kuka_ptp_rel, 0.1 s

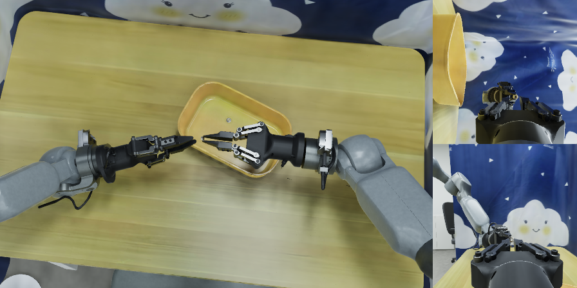R joints -16 49 -50 64 68 32 -62, 470 17 193, 0 100 1, 100 0 0, 10. L joints 12 -49 73 -60 -130 29 72, 466 52 184, 28 -93 24, 0 25 97, 22. Camera 114 -41 1333, 29 3 -96, 11 -99 0

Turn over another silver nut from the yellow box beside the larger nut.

R: GRIP(5.4)
L: PTP_REL {A1 -0.04, A2 -0.17, A3 -0.11, A4 -0.28, A5 -0.25, A6 -0.20, A7 -0.53}
L: GRIP(20.9)
